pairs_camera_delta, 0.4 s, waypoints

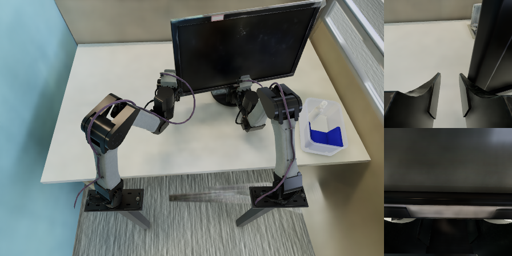R 201 -198 1090, -24 -82 52, 97 -22 12, 52. L -91 -186 958, 3 -82 57, 100 4 -1, 33. Camera 870, 2 -51 -86

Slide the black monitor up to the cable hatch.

R: position x=+35 y=-10 z=-13 rotation rx=+2.2 ry=+3.6 rz=+3.5 grip=-40 | L: position x=+39 y=+1 z=-6 rotation rx=+0.9 ry=+5.3 rz=+4.2 grip=+2
